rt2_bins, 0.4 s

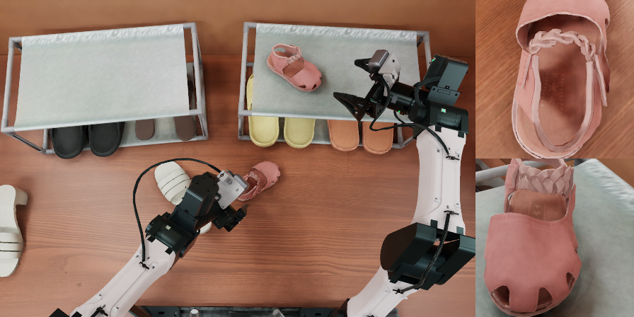R 537 -241 274, 54 76 -35, 83 -56 6, 92. L 309 23 117, 47 -50 -73, -73 -68 0, 91. Camera 152 6 969, 28 0 -96, 1 -100 0

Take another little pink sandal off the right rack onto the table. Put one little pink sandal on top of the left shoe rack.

0 149 159 106 129 127 127 1 144 112 88 129 129 116 6
